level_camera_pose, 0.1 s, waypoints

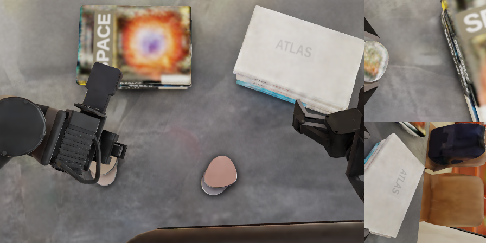R 247 749 221, -17 55 82, 98 1 20, 107. L -152 858 150, 2 99 14, 95 2 -31, 55. Camera 911, 0 98 22, 100 0 0
R562687305483555582598501520107 L462714287502599514595502469055

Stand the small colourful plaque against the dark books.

L463716290507592539597502478043
